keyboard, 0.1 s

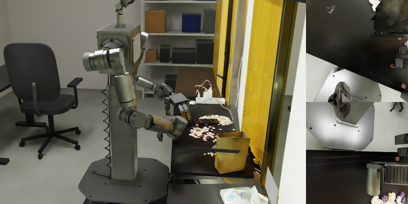R 84 846 1763, -21 97 15, -57 0 -82, 124, tips -60 -28 152, -100 -166 147, -80 -193 141, -6 -90 64. L 161 835 1987, -16 99 0, 76 12 -64, 123, tips -62 50 146, -91 186 128, -72 217 120, -11 105 31. Base. Camera 856, 0 34 94, 100 0 0

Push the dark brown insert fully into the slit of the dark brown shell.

R> d1 L> s1
